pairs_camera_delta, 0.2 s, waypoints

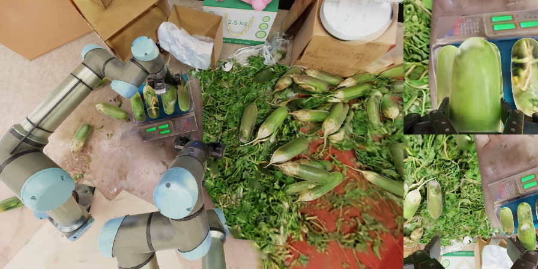R 6 12 609, 16 -31 94, -98 -17 11, 87. L -153 -221 877, 8 14 99, -99 13 6, 67. Camera 1029, -8 -18 -98

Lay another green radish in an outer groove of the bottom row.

R: grip=+1 | L: position x=+8 y=-9 z=+3 rotation rx=-0.1 ry=-0.4 rz=-2.1 grip=-24
